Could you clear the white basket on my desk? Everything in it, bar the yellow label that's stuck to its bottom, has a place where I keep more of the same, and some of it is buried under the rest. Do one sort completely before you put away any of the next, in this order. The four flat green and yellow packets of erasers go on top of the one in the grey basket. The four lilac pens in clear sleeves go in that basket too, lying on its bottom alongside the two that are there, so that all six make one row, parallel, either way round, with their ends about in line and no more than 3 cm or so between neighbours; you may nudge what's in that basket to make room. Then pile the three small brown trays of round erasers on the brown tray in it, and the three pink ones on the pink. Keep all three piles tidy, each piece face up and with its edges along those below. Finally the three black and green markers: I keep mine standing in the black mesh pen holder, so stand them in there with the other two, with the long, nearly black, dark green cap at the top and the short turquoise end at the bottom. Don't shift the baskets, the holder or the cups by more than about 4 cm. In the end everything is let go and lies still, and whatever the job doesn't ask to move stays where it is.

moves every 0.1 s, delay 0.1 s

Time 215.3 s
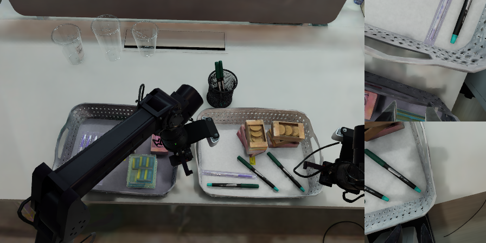C561 R588675313505594534597503477015 L503691330523597499525493403029

R527485499506481496500 L558503496504525494500
R512491502504488499500 L543507497502517496500
R503496504503493500500 L529510496501511497500
R498498505502496501500 L513505497499506498500
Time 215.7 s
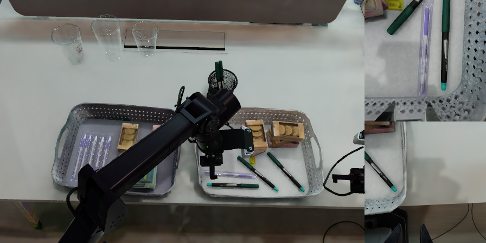C561 R598671311503592539600498496015 L523695329527596497497498400029

R498498505502498501500 L506499499500503498500
R499498505 L502496498
R499498505 L502497498
R500498505 L502495499
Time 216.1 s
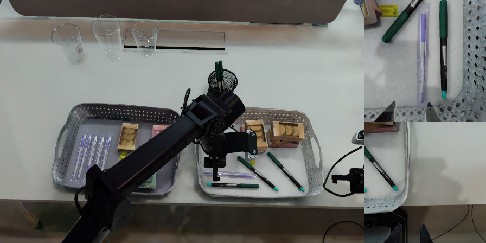C561 R597671311502592539600499498015 L525697329527596496494497400029

R500498504 L502494500
R500499502 L502495499
L502496499
L501497500
